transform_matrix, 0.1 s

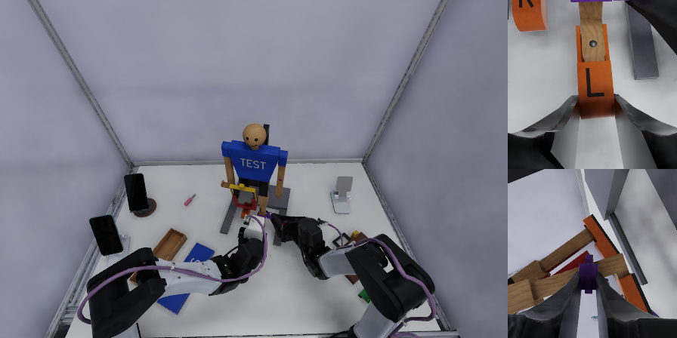R 385 -103 99, 88 33 -35, -40 12 -91, 15. L 307 -30 72, 86 -27 -43, -29 -96 2, 31. Camera -79 -18 836, 69 -1 -72, -2 -100 0
right matrix: 0.259 -0.403 0.878 0.385 -0.936 0.118 0.331 -0.103 -0.237 -0.908 -0.347 0.099; gripper: 0.015
left matrix: 0.412 -0.288 0.865 0.307 -0.108 -0.957 -0.267 -0.030 0.905 0.016 -0.425 0.072; gripper: 0.031

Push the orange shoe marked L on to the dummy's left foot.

right matrix: 0.256 -0.414 0.874 0.383 -0.933 0.129 0.335 -0.102 -0.251 -0.901 -0.353 0.101; gripper: 0.000
left matrix: 0.421 -0.282 0.862 0.317 -0.115 -0.959 -0.258 -0.033 0.900 0.009 -0.437 0.076; gripper: 0.000
